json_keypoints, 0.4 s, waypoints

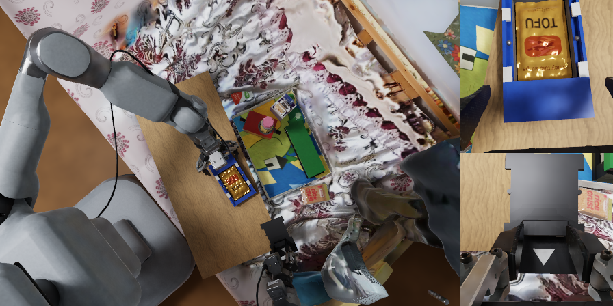R 401 -315 194, 38 35 -86, 92 -24 31, 40. L 418 -13 144, -6 -52 -85, -99 11 1, 99. Camera 438 -45 1390, 2 5 -100, 78 -63 -1
{"right": {"points": [355.8, -357.2, 296.7, 374.0, -307.8, 184.8, 428.9, -322.4, 203.2]}, "left": {"points": [425.1, 49.8, 245.7, 358.4, -6.6, 144.1, 477.1, -19.3, 143.4]}}

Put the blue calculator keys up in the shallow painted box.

{"right": {"points": [355.7, -357.5, 296.7, 392.2, -312.9, 190.9, 410.6, -317.8, 197.1]}, "left": {"points": [422.5, 26.2, 208.5, 355.4, -30.3, 106.9, 475.1, -43.1, 106.3]}}
